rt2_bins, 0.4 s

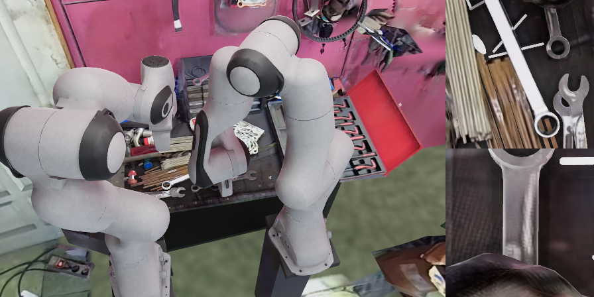R 231 -51 30, -3 2 -100, 100 4 -3, 68. L 301 99 228, -5 4 -100, -98 18 6, 51. Camera -516 121 1202, 59 -15 -79, -25 -97 0

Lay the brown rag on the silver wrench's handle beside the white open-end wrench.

0 128 128 128 128 128 128 42 128 128 128 128 128 128 86
